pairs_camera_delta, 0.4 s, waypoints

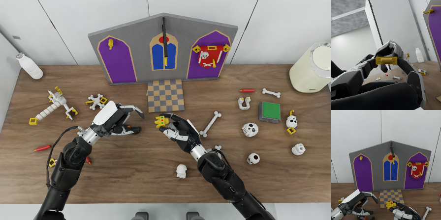R -13 43 760, -93 -22 -31, -4 -75 66, 39, tips -10 126 179, -7 185 173, -12 129 110, -34 125 105, -51 127 109. L -91 44 774, 89 35 30, 41 -89 -20, 36, tips 54 127 171, 49 184 164, 41 131 105, 62 128 97, 78 128 96. Camera 849, 0 -41 -91

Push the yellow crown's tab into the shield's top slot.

R: position x=-13 y=+2 z=+15 rotation rx=-15.6 ry=-7.9 rz=+6.1 grip=-39 thumb thumb_x=+0 thumb_y=-1 thumb_z=+0 index index_x=+0 index_y=+0 index_z=+0 | L: grip=-2 thumb thumb_x=+0 thumb_y=+0 thumb_z=+0 index index_x=+0 index_y=+0 index_z=+0
